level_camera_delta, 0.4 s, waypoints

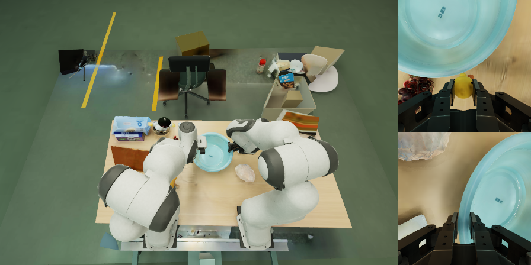R 192 1157 484, -38 93 -3, -92 -38 -6, 16. L -51 1115 424, 1 100 -4, 7 -4 -100, 23. Camera 1237, 0 89 46, 100 0 0

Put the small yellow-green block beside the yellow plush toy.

R500500500500500500484 L456532483505518501477
